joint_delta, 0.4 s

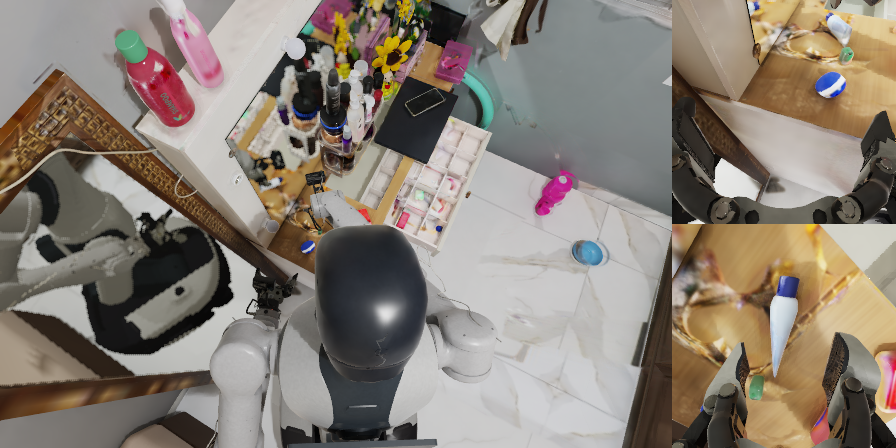R joints -40 -104 46 -52 -73 32 71, 502 74 185, 34 8 -94, 21 -98 0, 65. L joints 139 -82 -90 -114 87 -6 19, 253 239 224, 96 -15 -25, -15 -99 0, 121. Camera 29 34 1449, 30 0 -95, -3 -100 -1

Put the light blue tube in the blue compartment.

R501494504528507494475501
